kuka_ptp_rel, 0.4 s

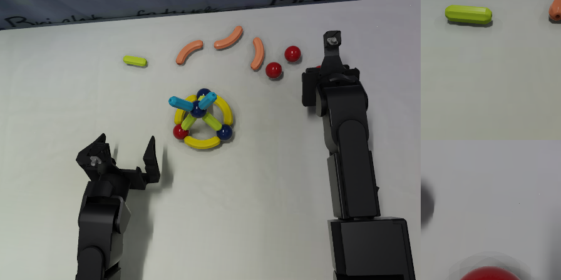R joints -32 1 10 -62 -6 -1 54, 615 -136 17, 64 10 -77, 15 -99 0, 34. L joints -5 -5 2 106 5 0 -33, 434 240 65, 93 2 -38, 2 -100 -1, 99. Camera 288 -26 752, 23 14 -96, 10 -99 -12

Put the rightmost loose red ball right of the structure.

R: PTP_REL {A1 2.34, A2 0.95, A3 -0.20, A4 -8.74, A5 -0.08, A6 -0.76, A7 5.41}
R: GRIP(20.4)
